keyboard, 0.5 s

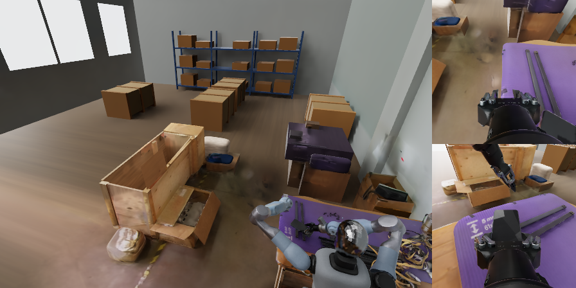R 727 1482 1258, -48 67 57, 73 -6 68, 84. L 603 1451 1428, 18 82 54, 95 -1 -30, 42. Camera 1565, 0 47 88, 100 0 0

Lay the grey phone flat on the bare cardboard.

R> a112 f1 s168 k1 q20 j2 x41
